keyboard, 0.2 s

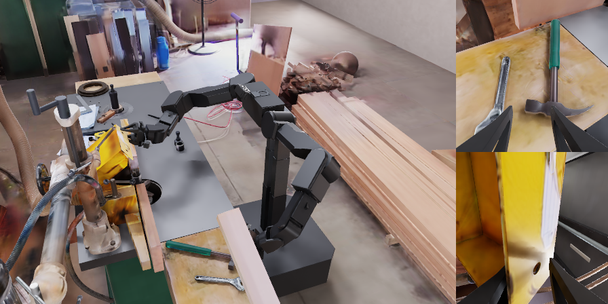R -476 951 1539, -88 -28 -39, 28 -96 7, 38. L 41 1152 1027, -81 58 9, 12 1 99, 44. Base. Camera 1249, 0 56 83, 100 0 0

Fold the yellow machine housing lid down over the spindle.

R> d13 f15 w2 i2 q1 l5 z24 B 0 0 -0.1
